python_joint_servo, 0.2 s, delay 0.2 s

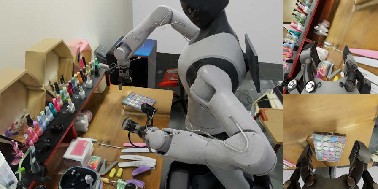R joints -142 86 103 -77 93 20 38, 488 -191 97, 4 2 -100, -20 -98 -3, 96. L joints 153 -29 -121 -133 89 -4 12, 317 244 178, 73 -59 -34, -63 -40 -67, 59. Camera 88 950 890, 19 -79 -58, -97 -23 0
right.servo_j([-2.478, 1.499, 1.791, -1.350, 1.624, 0.344, 0.663])
right.gripper.move(0.096)
left.servo_j([2.673, -0.503, -2.108, -2.318, 1.546, -0.071, 0.208])
left.gripper.move(0.059)

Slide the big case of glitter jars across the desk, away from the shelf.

right.servo_j([-2.572, 1.476, 1.791, -1.398, 1.594, 0.253, 0.403])
right.gripper.move(0.095)
left.servo_j([2.710, -0.523, -2.022, -2.288, 1.714, 0.051, 0.324])
left.gripper.move(0.060)
